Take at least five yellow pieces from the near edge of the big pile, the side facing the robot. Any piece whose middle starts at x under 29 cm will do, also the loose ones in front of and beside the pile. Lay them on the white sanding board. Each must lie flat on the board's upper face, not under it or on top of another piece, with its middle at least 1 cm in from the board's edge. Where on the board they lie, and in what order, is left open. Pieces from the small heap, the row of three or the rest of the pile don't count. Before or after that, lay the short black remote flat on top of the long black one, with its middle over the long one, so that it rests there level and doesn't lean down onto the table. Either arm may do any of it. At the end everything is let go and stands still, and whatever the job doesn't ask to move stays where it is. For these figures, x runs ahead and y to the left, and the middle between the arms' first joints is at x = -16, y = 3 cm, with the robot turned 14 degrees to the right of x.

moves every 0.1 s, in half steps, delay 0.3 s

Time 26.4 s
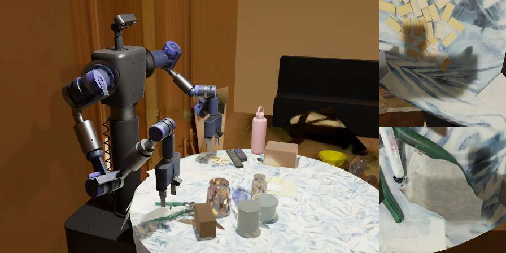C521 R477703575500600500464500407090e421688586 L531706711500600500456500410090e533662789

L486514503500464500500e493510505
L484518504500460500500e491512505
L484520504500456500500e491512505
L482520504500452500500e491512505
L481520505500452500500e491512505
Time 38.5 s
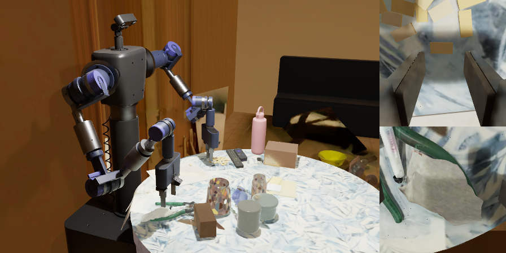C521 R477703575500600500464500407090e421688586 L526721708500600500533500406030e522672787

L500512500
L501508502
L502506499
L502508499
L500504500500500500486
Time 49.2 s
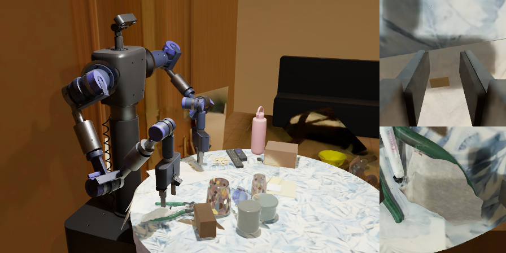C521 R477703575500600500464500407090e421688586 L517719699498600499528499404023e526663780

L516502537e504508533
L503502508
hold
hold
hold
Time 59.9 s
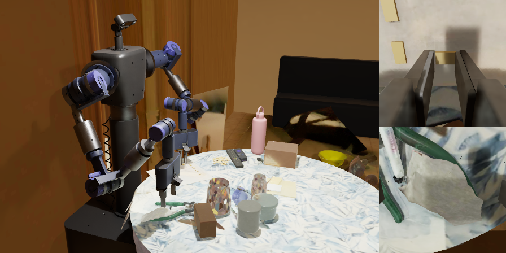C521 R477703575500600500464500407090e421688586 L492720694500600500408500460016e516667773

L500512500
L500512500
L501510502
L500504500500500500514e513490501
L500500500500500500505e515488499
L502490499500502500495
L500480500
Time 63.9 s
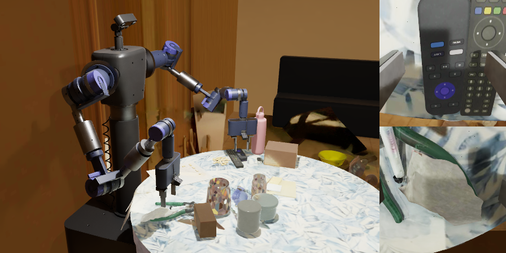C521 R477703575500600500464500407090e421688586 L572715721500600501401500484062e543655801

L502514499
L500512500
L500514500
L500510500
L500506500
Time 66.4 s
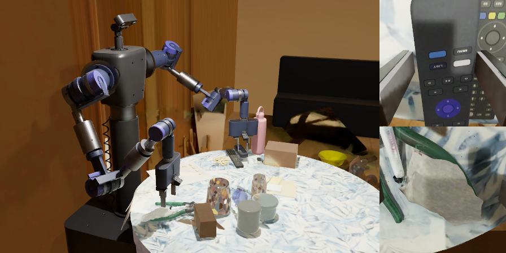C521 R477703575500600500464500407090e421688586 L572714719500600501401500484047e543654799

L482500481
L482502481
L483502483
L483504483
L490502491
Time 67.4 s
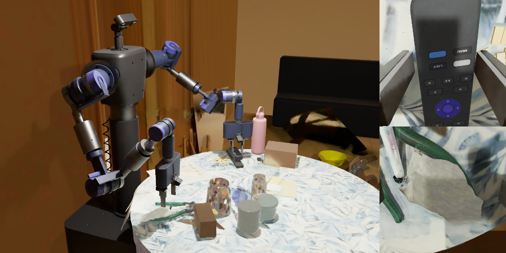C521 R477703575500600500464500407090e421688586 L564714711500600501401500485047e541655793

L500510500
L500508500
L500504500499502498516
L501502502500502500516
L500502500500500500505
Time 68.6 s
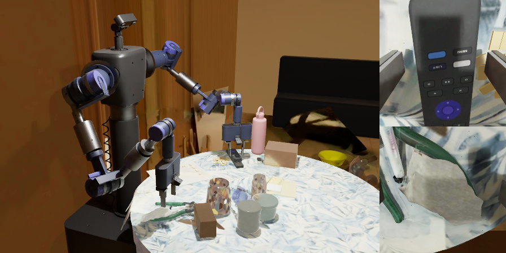C521 R477703575500600500464500407090e421688586 L563716710500600501401500485063e540656792

L500476500
L502484499
L502496499
L500500500
hold
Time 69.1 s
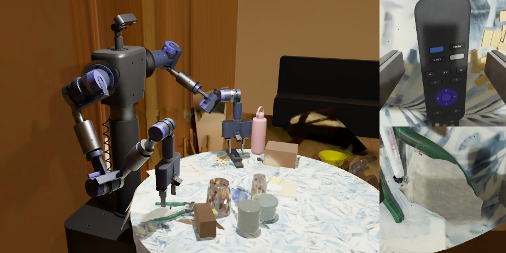C521 R477703575500600500464500407090e421688586 L563711710501600500401501485063e541653791

L489452487e507482485
L468366471e517444455
L465350470e521436452
L484424485e511466477
L497486497
hold
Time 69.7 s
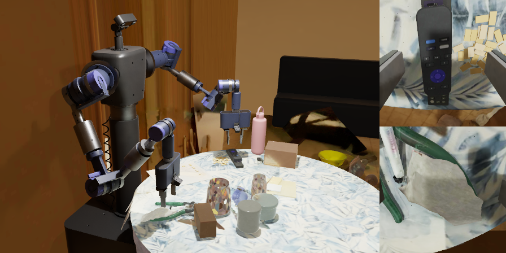C521 R477703575500600500464500407090e421688586 L558690706501600500401501485063e543648787

hold
hold
hold
hold
hold
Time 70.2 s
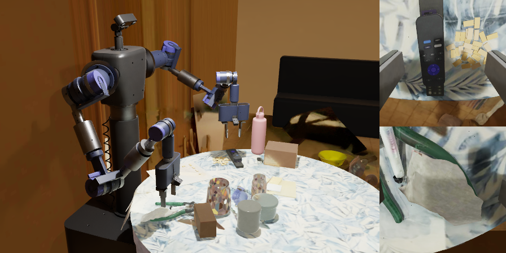C521 R477703575500600500464500407090e421688586 L557688706501600500401501485063e544644784

hold
hold
hold
hold
hold
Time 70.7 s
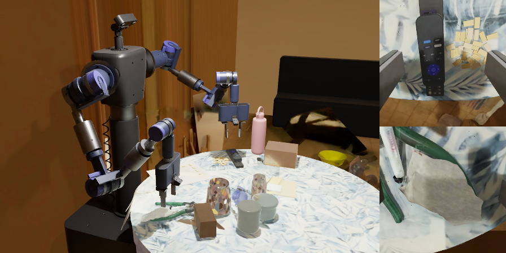C521 R477703575500600500464500407090e421688586 L557688706501600500401501485063e544644784

hold
hold
hold
hold
hold
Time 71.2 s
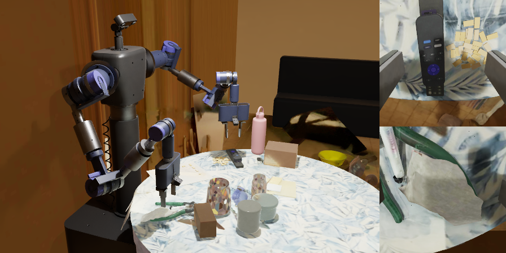C521 R477703575500600500464500407090e421688586 L557688706501600500401501485063e544644784

done
